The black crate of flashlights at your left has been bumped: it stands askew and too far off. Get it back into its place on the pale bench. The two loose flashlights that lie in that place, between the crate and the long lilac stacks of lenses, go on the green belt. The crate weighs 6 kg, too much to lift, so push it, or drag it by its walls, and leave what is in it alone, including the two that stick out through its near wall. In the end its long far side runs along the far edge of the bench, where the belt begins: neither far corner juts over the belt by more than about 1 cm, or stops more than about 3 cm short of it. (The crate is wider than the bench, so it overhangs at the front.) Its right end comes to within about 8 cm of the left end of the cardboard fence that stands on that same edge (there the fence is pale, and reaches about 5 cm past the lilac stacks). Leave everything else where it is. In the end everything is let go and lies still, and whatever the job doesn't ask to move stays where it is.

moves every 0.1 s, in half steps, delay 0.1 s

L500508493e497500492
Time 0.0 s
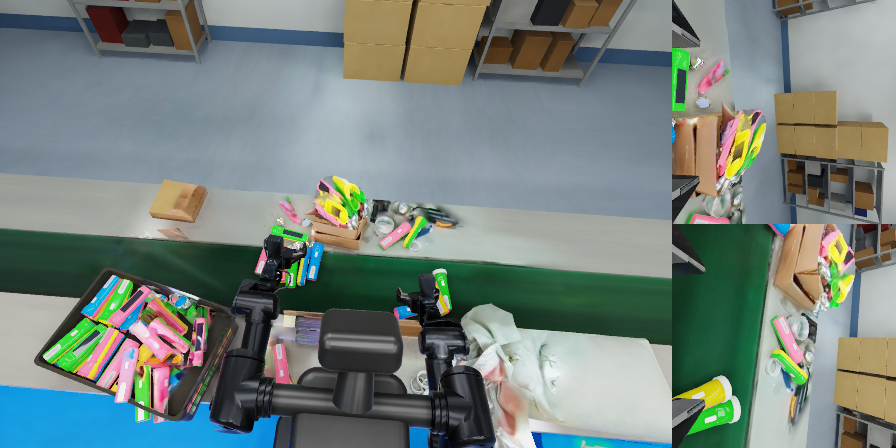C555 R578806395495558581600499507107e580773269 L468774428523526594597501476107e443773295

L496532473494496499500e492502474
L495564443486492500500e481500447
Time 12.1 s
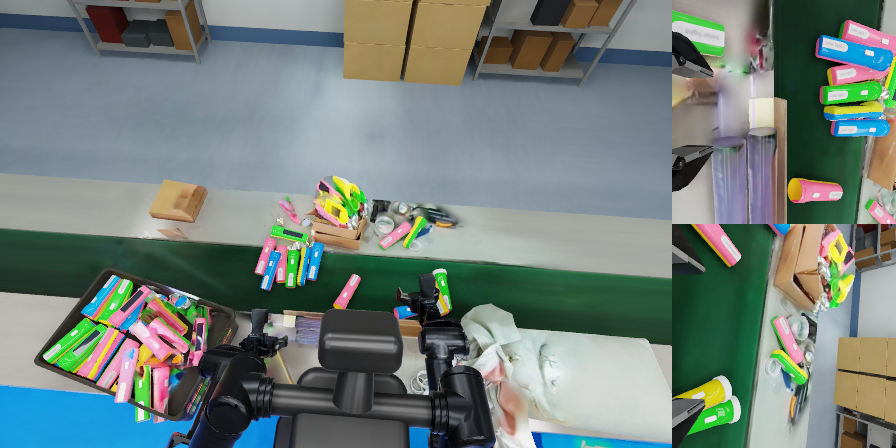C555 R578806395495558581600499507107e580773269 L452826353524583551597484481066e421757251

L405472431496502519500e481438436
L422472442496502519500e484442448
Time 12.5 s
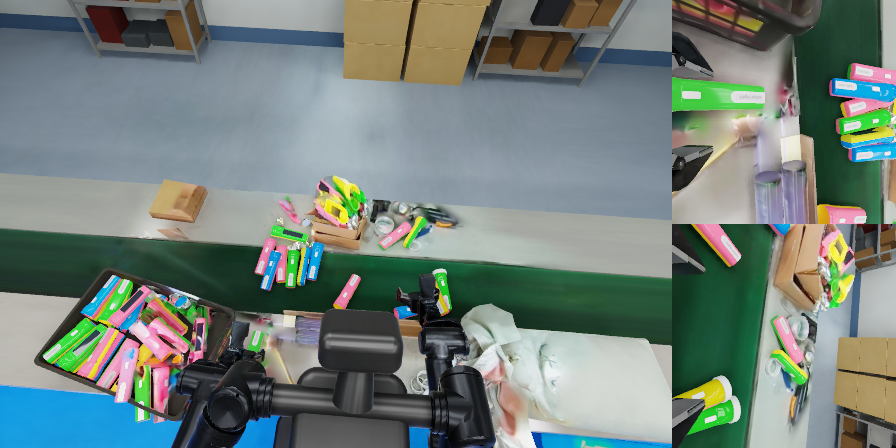C555 R578806395495558581600499507107e580773269 L435820341514586550598496480066e418746240

L474488479497502507500e495476482
L488496489e497488492
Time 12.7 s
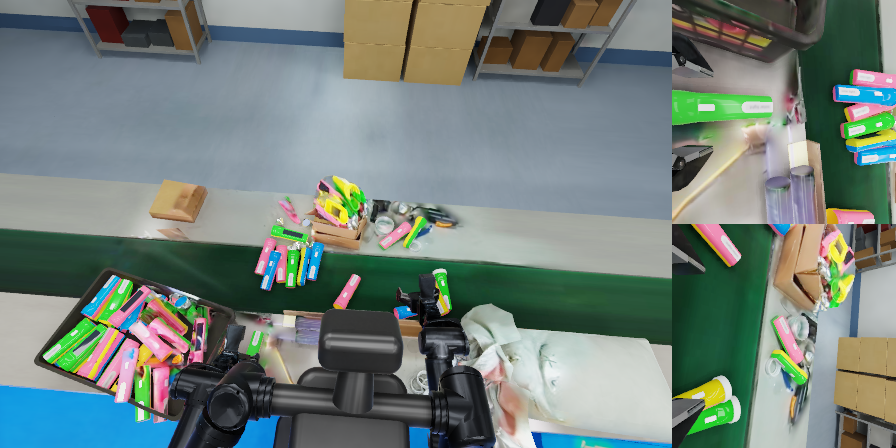C555 R578806395495558581600499507107e580773269 L432819338511586549598499478066e417743237

L495498496
hold
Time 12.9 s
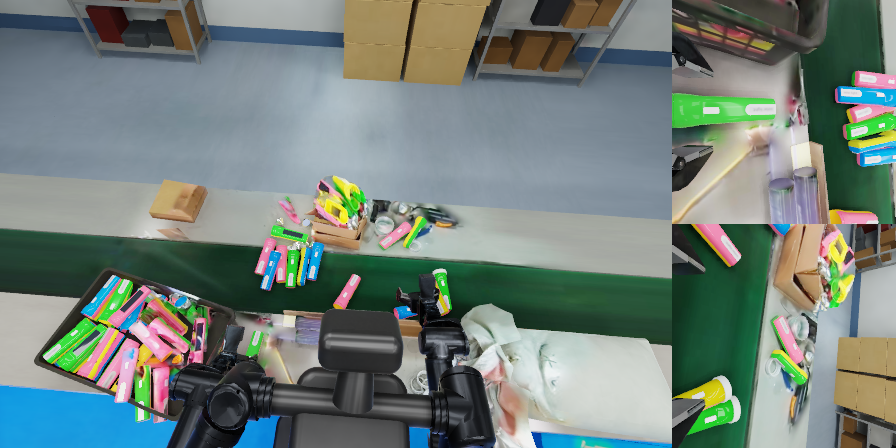C555 R578806395495558581600499507107e580773269 L431818337511587548598500478066e416742237

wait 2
L497514507502498499500e502506503
L496552522502496499500e506528520
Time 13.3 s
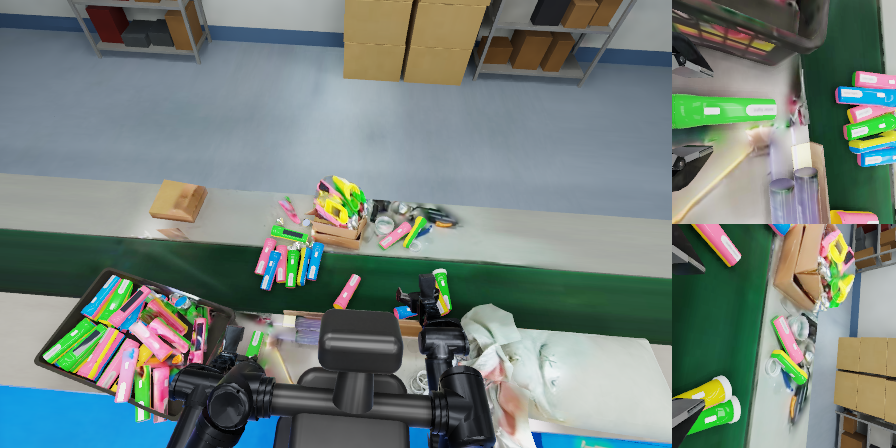C555 R578806395495558581600499507107e580773269 L431818337511587549598500478066e417742237

L501596533499494498500e512552543
L511618541e515562555
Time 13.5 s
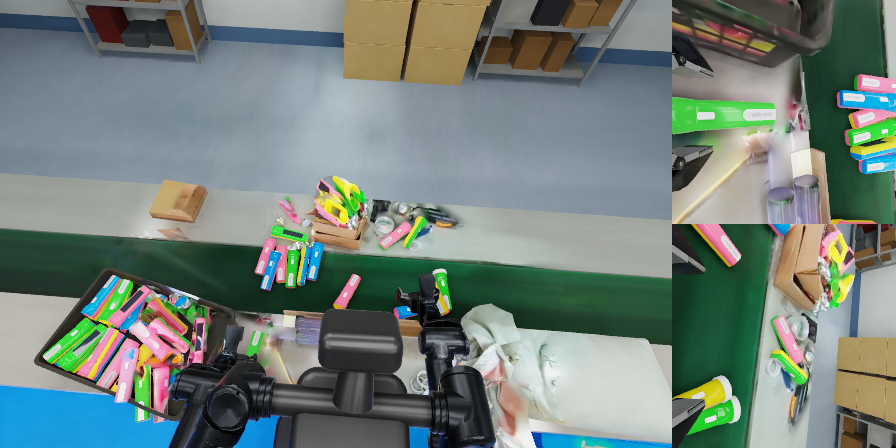C555 R578806395495558581600499507107e580773269 L430828341510586549598500481066e418747241

L517610539e515556555
L520574525500500500500e510538539
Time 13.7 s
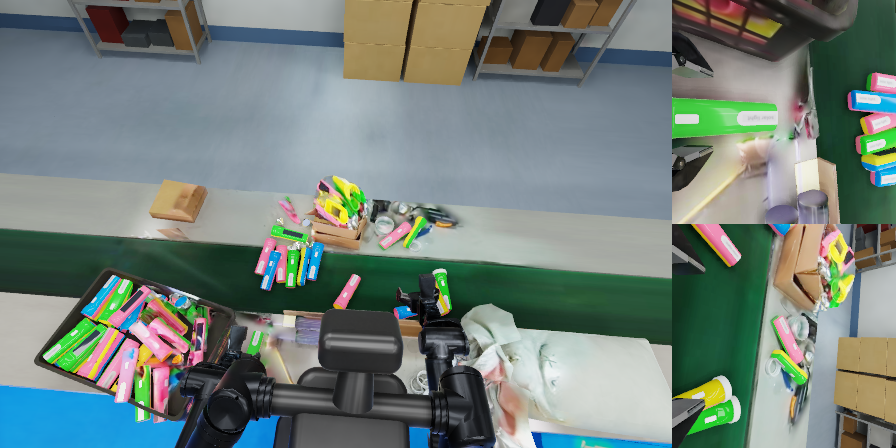C555 R578806395495558581600499507107e580773269 L430837344509587549598500481066e419751245

L512532511e505516518
L504508502
